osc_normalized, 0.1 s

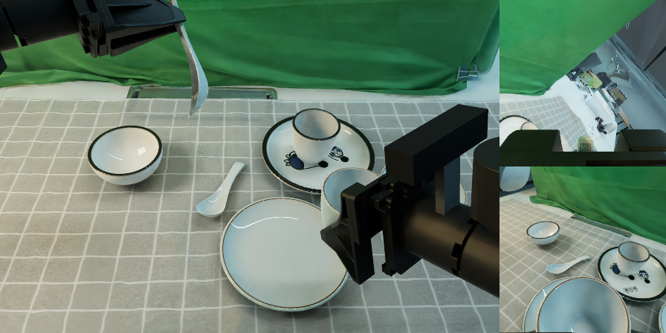R 284 -93 137, 74 54 -40, 59 -81 1, 67. L 418 108 299, 51 -86 1, -54 -31 78, 15. Camera 8 30 519, 69 -2 -73, 1 -100 3

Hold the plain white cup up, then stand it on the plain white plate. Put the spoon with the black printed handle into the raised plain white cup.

[0.016, 0.027, 0.000, 0.004, -0.002, 0.009, -0.40, -0.024, -0.052, 0.016, 0.005, -0.049, -0.027, 1.00]
